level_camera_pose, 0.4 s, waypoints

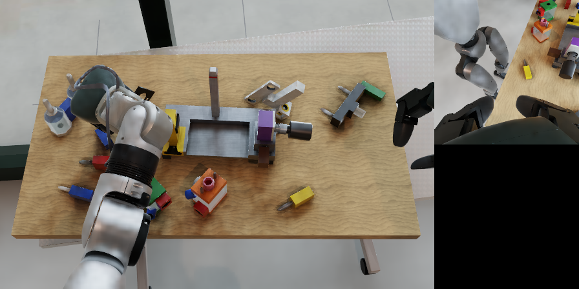R 224 554 274, -60 73 -33, -35 13 93, 27, tips -26 60 124, -24 94 121, -53 37 50. L -154 666 426, 43 83 35, -67 4 74, 2, tips 14 77 114, 18 87 113, 49 35 46. Camera 803, -3 89 46, 100 3 0
R556639319440573467465513593027t500500500i500500500m500500500 L462667357543583535433504574002t500500500i500500500m500500500

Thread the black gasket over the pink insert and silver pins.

R556638319440573467465513593033t500501500i500499500 L462666357542584535434502575000
